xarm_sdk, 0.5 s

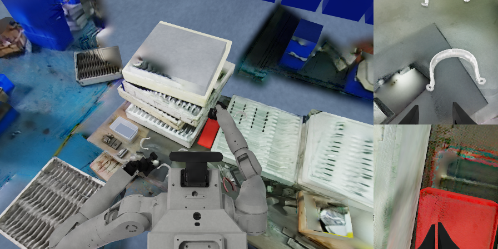R 764 -182 74, 32 10 -94, -29 -94 -19, 3. L 368 222 112, 37 -47 -80, -78 -63 1, 31. Camera -155 47 1479, 52 -2 -85, 0 -100 3
right.set_servo_cartesian([764.3, -181.7, 74.5, -168.4, -15.9, -20.2])
right.set_gripper_position(26)
left.set_servo_cartesian([368.5, 222.4, 112.2, 179.2, -37.0, -50.5])
left.set_gripper_position(293)

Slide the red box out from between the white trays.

right.set_servo_cartesian([767.7, -188.1, 75.9, -168.8, -15.9, -21.1])
right.set_gripper_position(36)
left.set_servo_cartesian([367.1, 223.7, 111.2, 180.1, -36.8, -50.9])
left.set_gripper_position(307)
